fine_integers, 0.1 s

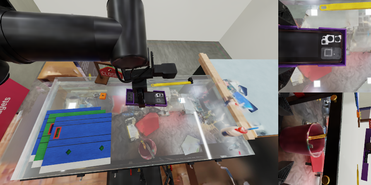R 111 -66 58, 91 25 -34, 27 -96 1, 93. L 387 -37 210, -3 -16 -99, -100 5 2, 84. Camera 164 26 656, 50 -10 -86, -8 -99 7
11060,-6554,5833,-24290,-3398,-17085,9273,38709,-3744,21002,20716,-21752,1477,8397

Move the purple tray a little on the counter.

8114,-7113,6105,-24069,-3921,-16761,9100,38091,-4025,22346,21340,-21393,1376,7336
